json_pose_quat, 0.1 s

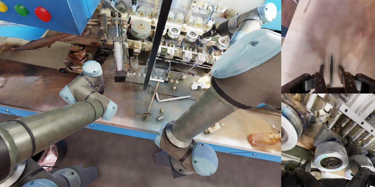R 649 -589 264, 57 13 -81, -23 97 -1, 87. L 421 119 18, 0 9 -100, 100 0 0, 33. Camera 70 1 768, 42 -18 -89, -19 -98 10
{"right": {"position": [0.649, -0.589, 0.264], "rotation": [0.307, -0.109, 0.945, 0.033], "gripper": 0.087}, "left": {"position": [0.421, 0.119, 0.018], "rotation": [0.031, -0.706, -0.706, -0.030], "gripper": 0.033}}

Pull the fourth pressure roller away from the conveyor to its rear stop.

{"right": {"position": [0.649, -0.588, 0.260], "rotation": [0.306, -0.109, 0.945, 0.034]}, "left": {"position": [0.421, 0.119, 0.019], "rotation": [0.031, -0.706, -0.706, -0.031], "gripper": 0.034}}
